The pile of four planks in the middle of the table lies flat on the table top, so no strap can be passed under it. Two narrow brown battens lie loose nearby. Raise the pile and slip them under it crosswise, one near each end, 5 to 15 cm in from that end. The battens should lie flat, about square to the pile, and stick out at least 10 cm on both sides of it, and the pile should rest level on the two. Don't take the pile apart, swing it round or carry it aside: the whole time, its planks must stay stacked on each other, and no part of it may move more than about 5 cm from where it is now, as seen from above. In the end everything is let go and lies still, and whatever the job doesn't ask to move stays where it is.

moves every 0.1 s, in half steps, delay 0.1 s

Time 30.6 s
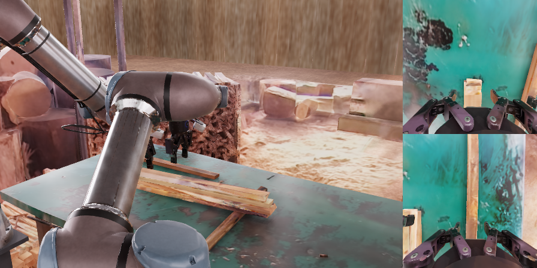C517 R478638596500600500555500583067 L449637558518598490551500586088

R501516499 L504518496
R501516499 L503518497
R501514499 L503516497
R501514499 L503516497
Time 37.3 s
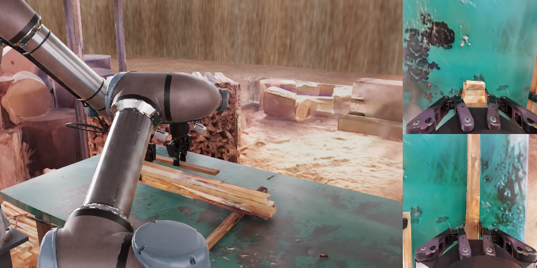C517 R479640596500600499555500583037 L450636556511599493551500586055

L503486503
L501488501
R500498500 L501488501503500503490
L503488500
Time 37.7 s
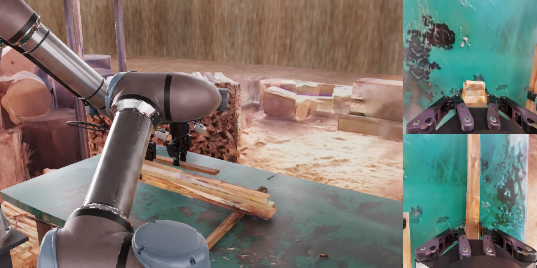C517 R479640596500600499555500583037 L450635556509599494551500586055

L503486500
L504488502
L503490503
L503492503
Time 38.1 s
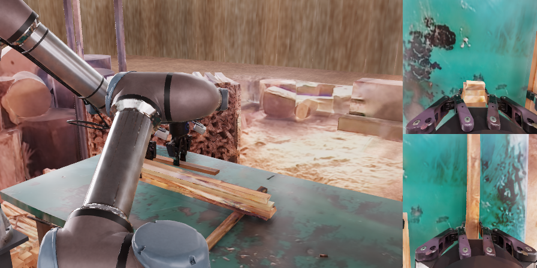C517 R479640596500600499555501583037 L450634556508600495551500586055

L503494503
L503494503
L501494501
L501494501
L501496501
hold
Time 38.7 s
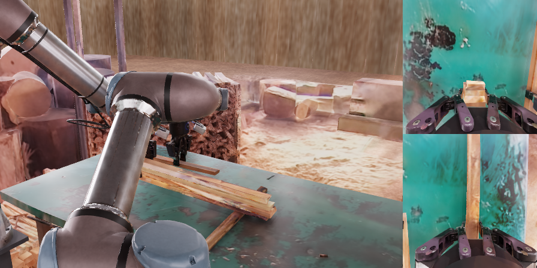C517 R479640596500600499555501583038 L450634556508600495551500586055

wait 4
R503502494500490500490
R505502490500478500490
R508504488500468500490
R509506483500460500490
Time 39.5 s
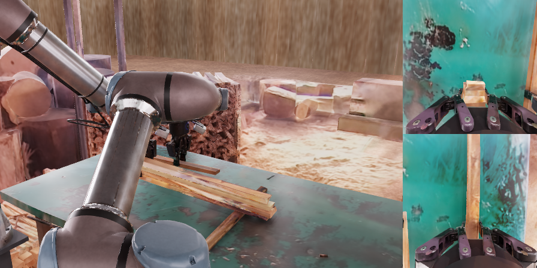C517 R479640596500600499552500585038 L450633557509600495551500586055

R514504482500458500490
R514504482500456500490
R514504482500456500490
R514504482500456500490
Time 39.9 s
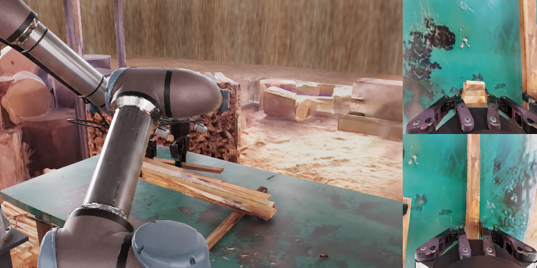C517 R480640594500600500537500593038 L450633557509600495551500586055

R512504481500454500490
R512504481500454500490
R512504481500454500490
R514504482500454500490
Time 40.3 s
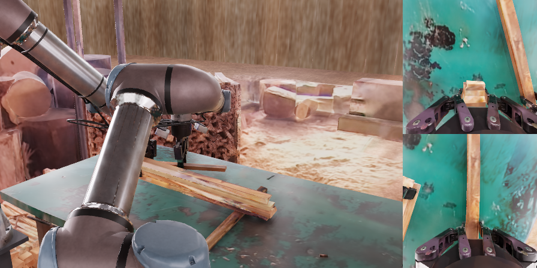C517 R481641592500600500518500598038 L450633557509600495551500586055

R514504482500456500490
R514504482500456500490
R514504482500456500490
R512504481500456500490
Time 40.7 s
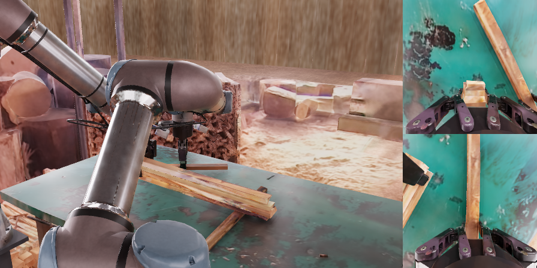C517 R482641590500600500499500600038 L450633557509600495551500586055

R512502481500454500490
R512502481500454500490
R512502481500454500490
R514502482500454500490
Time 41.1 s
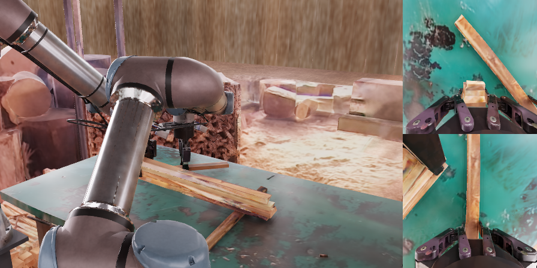C517 R484641588500600500480500598038 L450634557509600495551500586055

R514502482499456501490
R514502482499456501490
R511502485499466501490
R506502489500476500490
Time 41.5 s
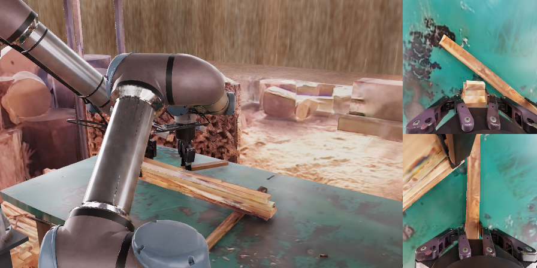C517 R485641586500600500462500593038 L450634557509600495551500586055

R505500493500486500490
R500500500500500500490
L500500500
hold
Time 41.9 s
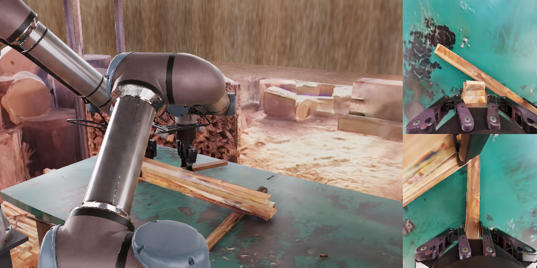C517 R485641585500600500457500590038 L450633556509600495551500586055

hold
hold
hold
hold
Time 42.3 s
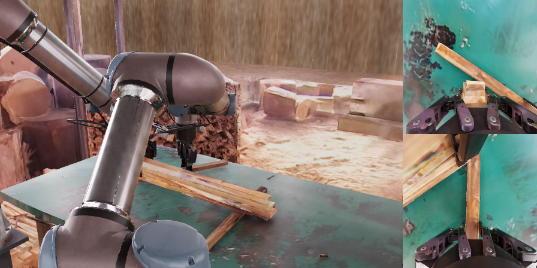C517 R485641585500600500458500591038 L450633556508600495551500586055

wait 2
R506502495500484500490
R509502489500468500490
R512504486500458500490
R514502482500454500490
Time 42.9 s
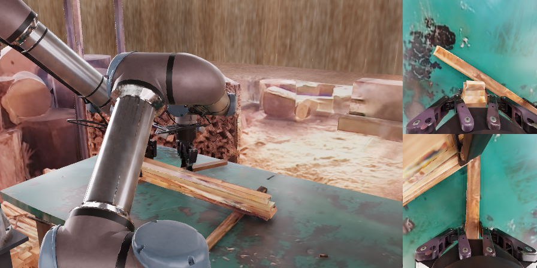C517 R486642585500600499453501588038 L451633556509600495551500586055

R500500500500500500490
R500500500500500500490 L500500500
R498498504500508500490
R497500503500508500490
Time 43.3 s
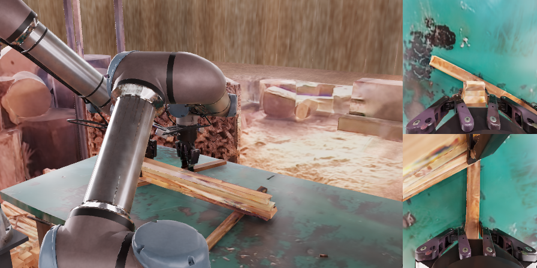C517 R486642584500600499448501585038 L451633556508600495551500586055

R491500511
R485500519
R484500518
R487504512
